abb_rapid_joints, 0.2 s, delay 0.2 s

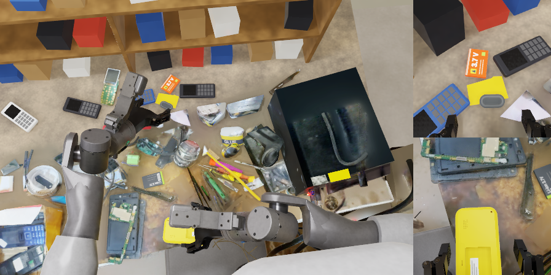R joints 21 27 -77 -113 24 51 4, 201 120 68, 11 63 -76, 98 -18 0, 72. L joints -7 25 13 -88 -15 41 -24, 514 179 59, 62 -42 -66, -49 -87 9, 72. Camera 132 83 931, 31 -3 -95, -11 -99 0
T_ROB_R: MoveAbsJ [21.4,27.5,-76.7,-112.7,23.5,50.9,4.3], vmax, fine, tool0;
T_ROB_R: g_MoveTo 72.4;
T_ROB_L: MoveAbsJ [-7.2,24.5,13.0,-87.8,-15.0,40.6,-24.2], vmax, fine, tool0;
T_ROB_L: g_MoveTo 72.4;

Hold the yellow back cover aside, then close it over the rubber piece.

T_ROB_L: MoveAbsJ [-13.6,25.1,21.7,-83.8,-15.1,41.9,-19.6], vmax, fine, tool0;
